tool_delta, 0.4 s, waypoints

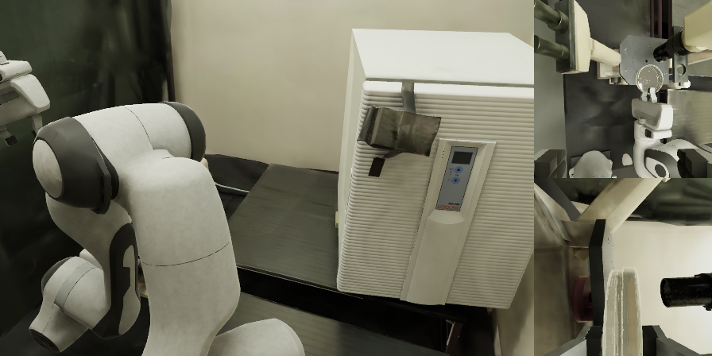R -311 650 803, 37 -1 93, 0 -100 -1, 23. L -514 365 829, 33 94 -11, 89 -35 -31, 78. Camera 847, 0 49 87, 100 0 0

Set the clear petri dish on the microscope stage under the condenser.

R499499498501500500521 L500500500500500500501
